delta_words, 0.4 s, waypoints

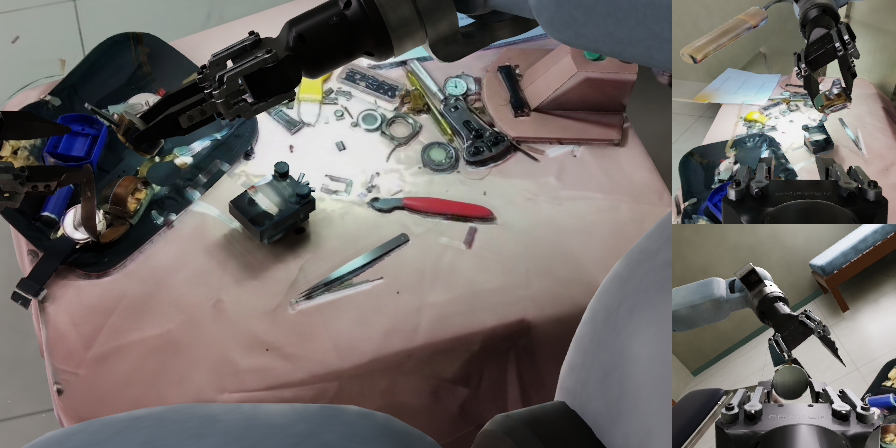R -126 672 584, -88 24 -40, -21 56 80, 40. L -194 720 599, 77 48 43, 46 6 -89, 47. Camera 848, 2 80 59, 100 -2 0

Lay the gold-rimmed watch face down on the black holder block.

R right 5 down 18 away 2 tipaway 14 ccw 5 tipright 10 close 15 L left 7 down 15 away 13 tipnear 4 cw 1 tipleft 6 close 5
